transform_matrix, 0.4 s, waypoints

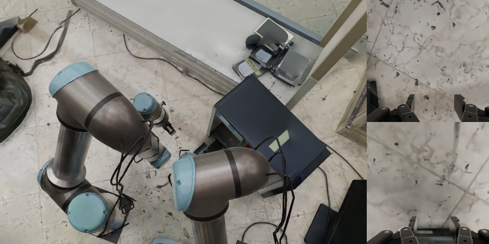R 306 24 28, 15 -8 -98, 49 87 0, 52. L 422 200 92, 10 -19 -98, 50 86 -12, 61. Camera 69 1 1436, 28 10 -96, 34 -94 0
right matrix: -0.859 0.489 0.154 0.306 0.482 0.872 -0.084 0.024 -0.175 0.002 -0.985 0.028; gripper: 0.052
left matrix: -0.860 0.500 0.101 0.422 0.476 0.858 -0.193 0.200 -0.183 -0.118 -0.976 0.092; gripper: 0.061

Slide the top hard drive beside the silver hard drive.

right matrix: -0.868 0.472 0.153 0.308 0.464 0.882 -0.085 0.025 -0.175 -0.003 -0.985 0.028
left matrix: -0.860 0.499 0.103 0.422 0.476 0.859 -0.191 0.201 -0.184 -0.116 -0.976 0.094; gripper: 0.062
